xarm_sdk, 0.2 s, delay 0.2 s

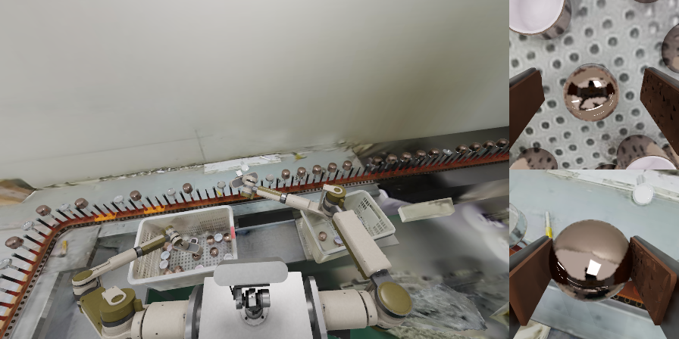R 721 70 385, 61 27 -75, 41 -91 0, 52. L 434 366 65, 21 -5 -98, -24 -97 0, 73. Camera -104 -18 1379, 67 -1 -74, -5 -100 -3
right.set_servo_cartesian([720.9, 70.3, 384.6, -179.9, -41.7, 24.0])
right.set_gripper_position(528)
left.set_servo_cartesian([433.8, 366.2, 65.3, 179.9, -12.3, -14.1])
left.set_gripper_position(735)

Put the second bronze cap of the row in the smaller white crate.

right.set_servo_cartesian([715.0, 46.5, 437.4, -179.5, -41.2, 23.2])
right.set_gripper_position(418)
left.set_servo_cartesian([434.5, 367.3, 164.6, 179.8, -12.6, -13.8])
left.set_gripper_position(734)
